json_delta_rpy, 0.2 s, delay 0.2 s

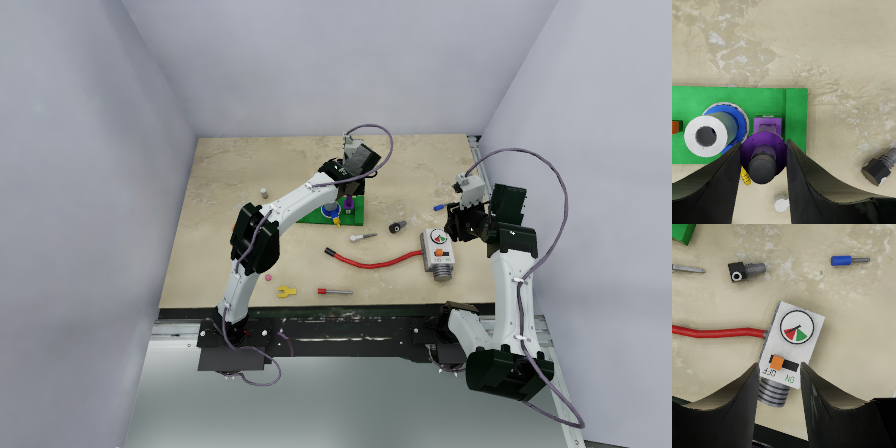R 240 -305 215, 68 25 -69, 35 -94 -1, 30. L 417 -37 154, 70 -5 -71, -8 -100 -1, 34. Camera -163 8 966, 48 0 -88, -1 -100 -1

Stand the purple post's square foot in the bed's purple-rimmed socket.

{"left": {"position": {"x": 0.1, "y": 0.0, "z": -5.7}, "grip": 0.24}}
